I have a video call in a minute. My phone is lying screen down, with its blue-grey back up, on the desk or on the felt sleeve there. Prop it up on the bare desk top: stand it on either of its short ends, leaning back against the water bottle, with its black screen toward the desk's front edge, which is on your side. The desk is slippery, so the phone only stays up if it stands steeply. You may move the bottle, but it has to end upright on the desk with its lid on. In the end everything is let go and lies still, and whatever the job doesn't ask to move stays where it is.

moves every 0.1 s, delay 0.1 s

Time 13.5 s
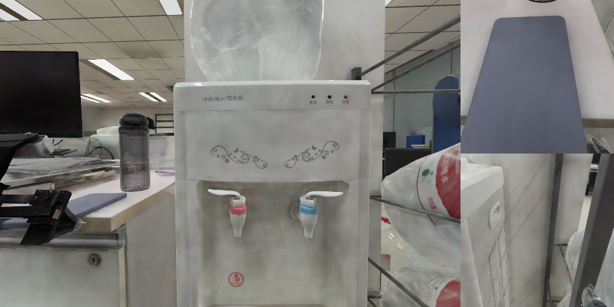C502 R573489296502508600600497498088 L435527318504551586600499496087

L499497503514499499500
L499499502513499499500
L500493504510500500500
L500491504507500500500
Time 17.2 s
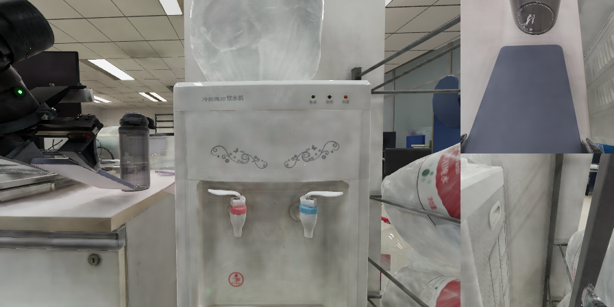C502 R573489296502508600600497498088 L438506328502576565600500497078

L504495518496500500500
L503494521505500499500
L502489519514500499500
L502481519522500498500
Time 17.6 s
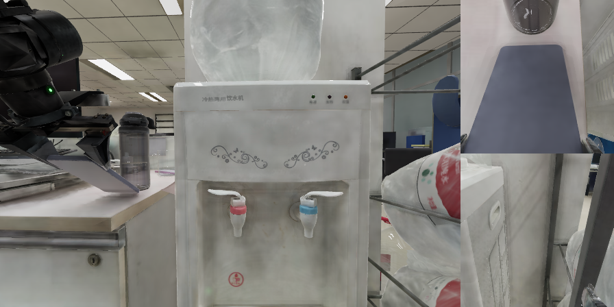C502 R573489296502508600600497498088 L439507332502578563600500497078

L500477517525500498500
L501473518527500499500
L501471518528500499500
L501470518529499499500
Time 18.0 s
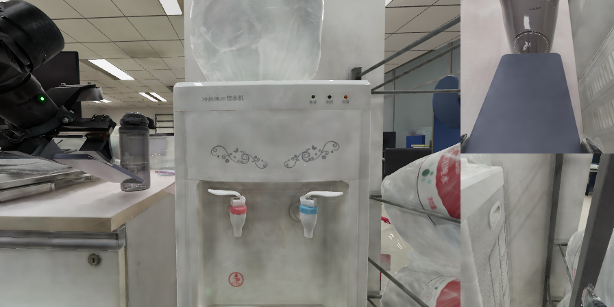C502 R573489296502508600600497498088 L439505334504560580600499496078

L500468519529499498500
L501470518529500498500
L501472516527500499500
L501471515527500499500
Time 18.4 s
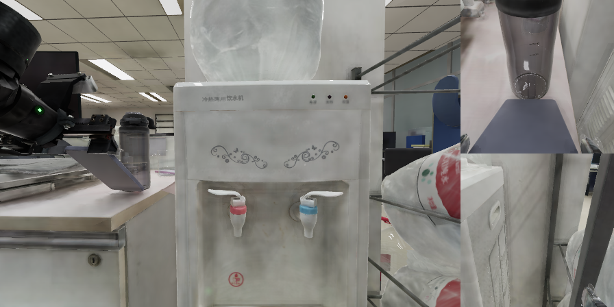C502 R573489296502508600600497498088 L439500338504535594600499496078

L500474512522500499500
L500479509516500499500
L500488504508500500506
L500500500500500500500
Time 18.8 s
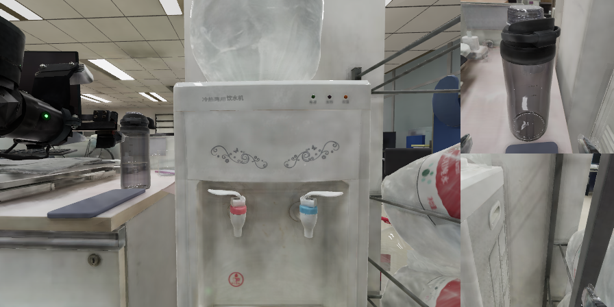C502 R573489296502508600600497498088 L440494342504516599600498496073

L500500500500500500506
hold
L500498501501500500506
L500498501
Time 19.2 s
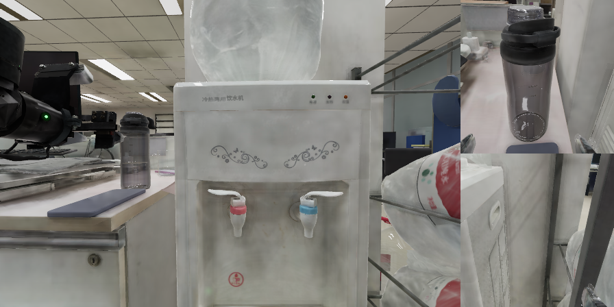C502 R573489296502508600600497498088 L440494341504517599600499496069

L500498501501500500506
L500498501
L500498501501500500506
hold
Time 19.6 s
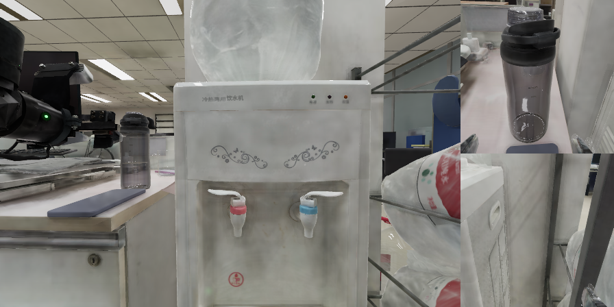C502 R573489296502508600600497498088 L440494341504516599600498496065

L500499500500500500506
hold
L500500500500500500506
hold
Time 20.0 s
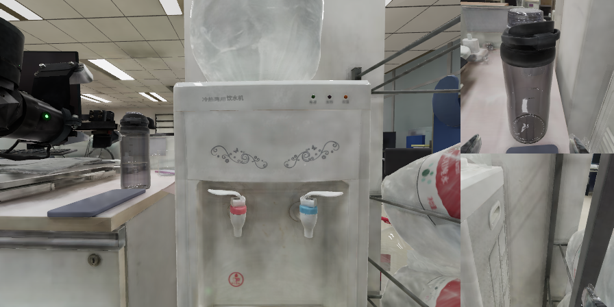C502 R573489296502508600600497498088 L440494341504516599600498496061

L500500500500500500506
hold
L500500500500500500506
hold
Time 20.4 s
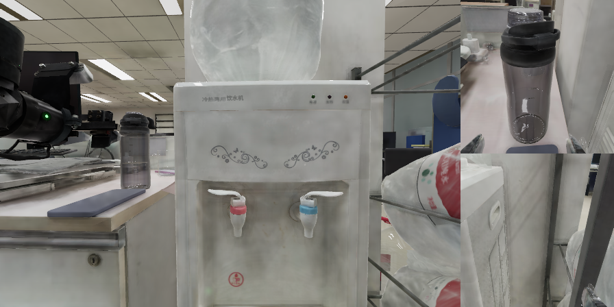C502 R573489296502508600600497498088 L440494341504516599600498496056

L500500500500500500506
hold
L500500500500500500506
hold
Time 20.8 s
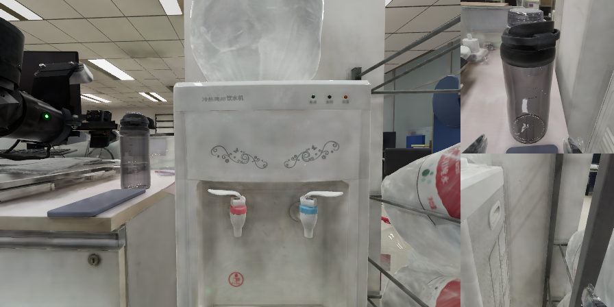C502 R573489296502508600600497498088 L440494341504516599600498496052

L500500500500500500506
hold
L500500500500500500506
hold
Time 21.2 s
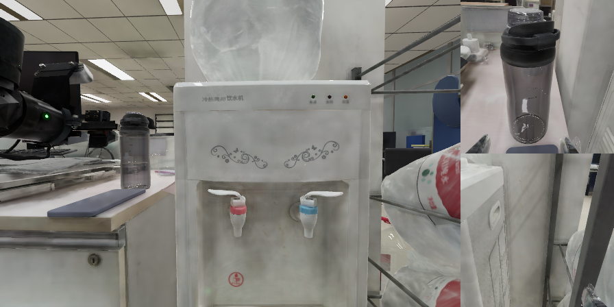C502 R573489296502508600600497498088 L440494341504516599600498496048

L500500500500500500506
hold
L500500500500500500506
hold
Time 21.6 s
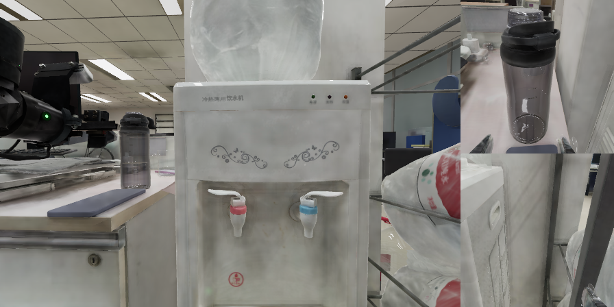C502 R573489296502508600600497498088 L440494341504516599600498496044

L500500500500500500506
hold
L500500500500500500506
hold
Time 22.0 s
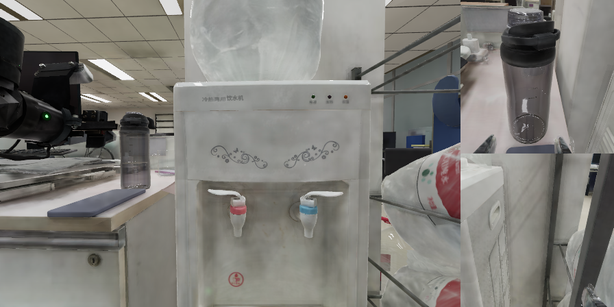C502 R573489296502508600600497498088 L440494341504516599600498496039

L500500500500500500506
hold
L500500500500500500506
hold
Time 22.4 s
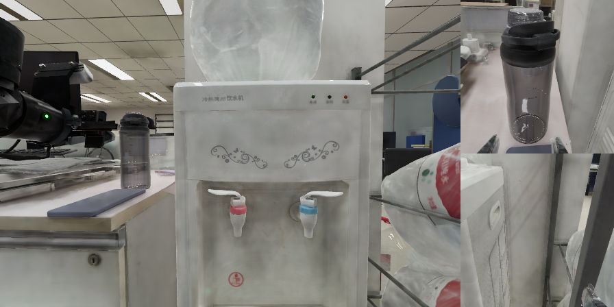C502 R573489296502508600600497498088 L440494341504516599600498496035

L500500500500500500506
hold
L500500500500500500506
hold
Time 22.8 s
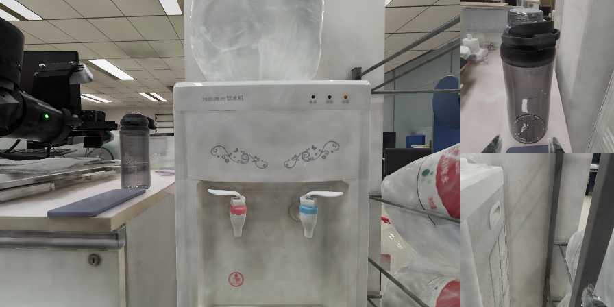C502 R573489296502508600600497498088 L440494341504516599600498496031

L500500500500500500506
hold
L500500500500500500506
hold
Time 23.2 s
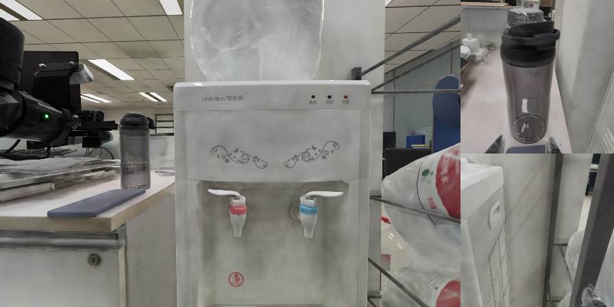C502 R573489296502508600600497498088 L440494341504516599600498496027

L500500500500500500506
hold
L500500500500500500506
hold
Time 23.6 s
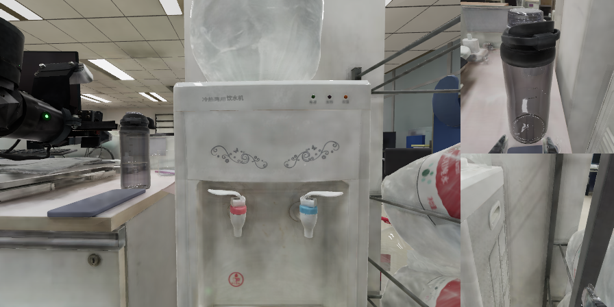C502 R573489296502508600600497498088 L440494341504516599600498496022

L500500500500500500506
hold
L500500500500500500506
hold
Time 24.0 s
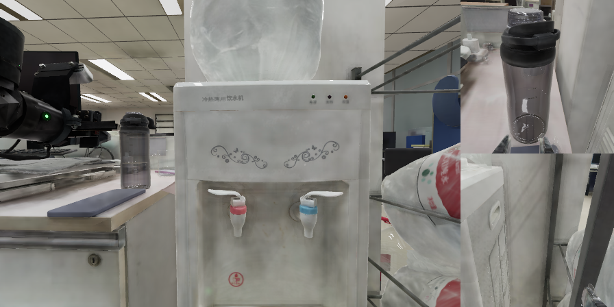C502 R573489296502508600600497498088 L440494341504516599600498496018

L500500500500500500506
hold
L500500500500500500506
hold
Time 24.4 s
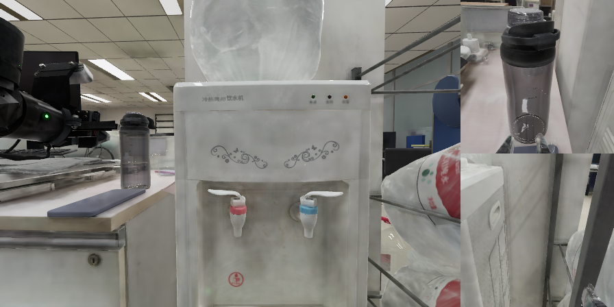C502 R573489296502508600600497498088 L440494341504516599600498496014

L500500500500500500506
hold
L500500500500500500506
hold
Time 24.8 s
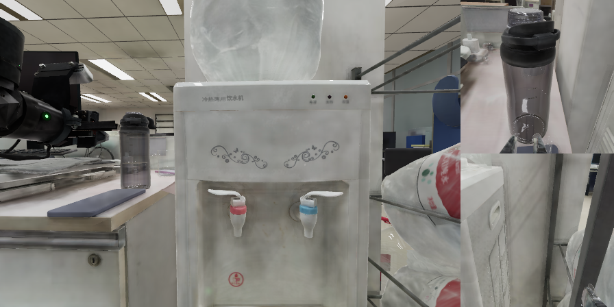C502 R573489296502508600600497498088 L440494341504516599600498496010

L500500500500500500506
hold
L500500500500500500506
hold
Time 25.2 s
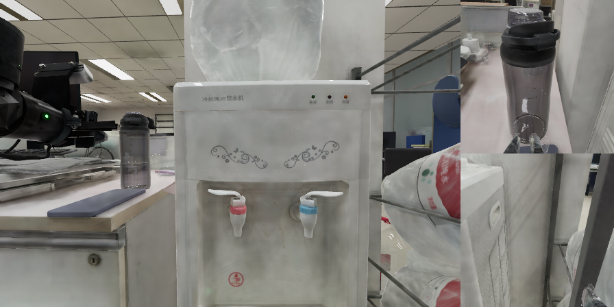C502 R573489296502508600600497498088 L440494341504516599600498496005

L500500500500500500506
hold
L500500500500500500506
hold
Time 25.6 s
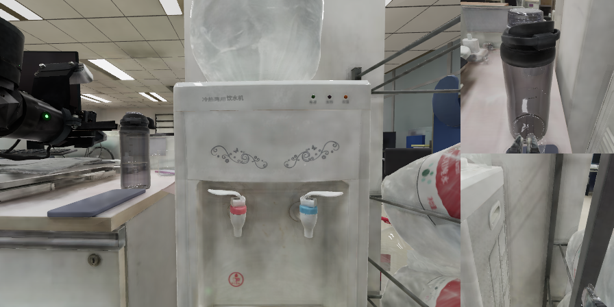C502 R573489296502508600600497498088 L440494341504516599600498496001

L500500500500500500506
hold
hold
L500504497498500500540
L500507493497500500540
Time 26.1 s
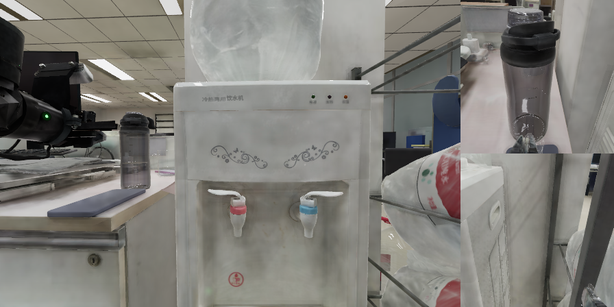C502 R573489296502508600600497498088 L440494341504516599600498496012

L499516485492500500540
L499524479489500501540
L499529474486500501540
L500532472485501500530
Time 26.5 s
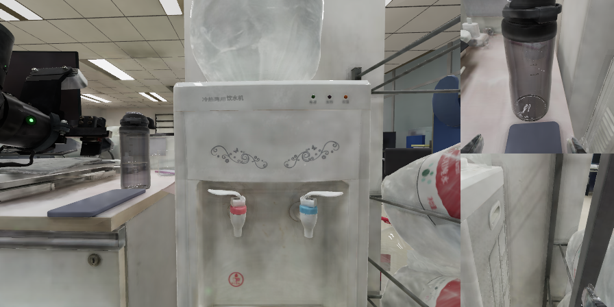C502 R573489296502508600600497498088 L439501335504527596600500496074

L499531473486500500514
L500528476487500500500
L500521481490500500500
L499517484492500500500
